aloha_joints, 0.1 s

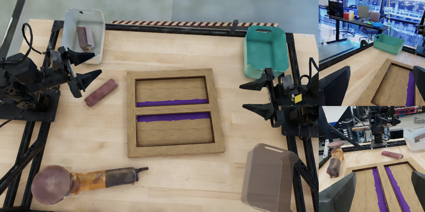R joints -5 5 2 -3 -6 6, 2 -214 188, -3 100 -9, 99 2 -12, 57. L joints 3 1 2 -5 -25 -11, 81 235 192, 46 -89 -6, -87 -46 16, 67. Camera -276 25 795, 36 1 -93, 6 -100 1
[0.052, 0.016, 0.042, -0.090, -0.442, -0.199, 0.84, -0.079, 0.079, 0.038, -0.050, -0.107, 0.107, 0.72]

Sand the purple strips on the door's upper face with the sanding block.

[-0.289, 0.176, 0.131, -0.341, -0.849, -0.439, 0.82, -0.264, 0.319, 0.096, -0.118, -0.319, -0.031, 0.70]
